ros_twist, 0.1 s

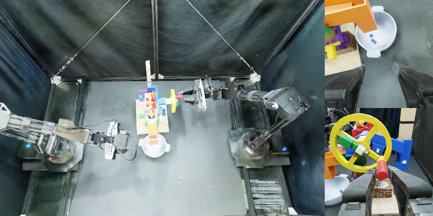R 196 -108 213, -6 100 2, 100 6 1, 16. L 0 124 144, 8 -65 -76, -97 12 -20, 44. Camera -251 -6 1043, 43 -2 -90, -2 -100 2

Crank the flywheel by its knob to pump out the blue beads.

right_twist: {linear: {x: -0.016, y: -0.001, z: -0.012}, angular: {x: 0.00, y: 0.00, z: 0.00}}
right_gripper: {position: 0.008}
left_twist: {linear: {x: 0.000, y: 0.000, z: 0.000}, angular: {x: 0.00, y: 0.00, z: 0.00}}
left_gripper: {position: 0.045}
